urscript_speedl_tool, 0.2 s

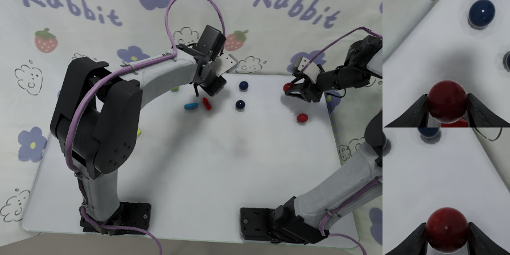R 335 533 327, -49 82 29, 49 -2 87, 34. L 75 533 347, 39 87 30, 62 -1 -78, 35. Camera 606, -2 94 33, 100 2 0

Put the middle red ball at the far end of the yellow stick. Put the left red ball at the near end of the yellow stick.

speedl(in_tool([0.092, -0.083, 0.056, 0.18, 0.02, -0.21]), a=5) # right
rq_move(193) # right
speedl(in_tool([-0.110, -0.006, -0.080, 0.00, 0.05, 0.05]), a=5) # left
rq_move(192) # left
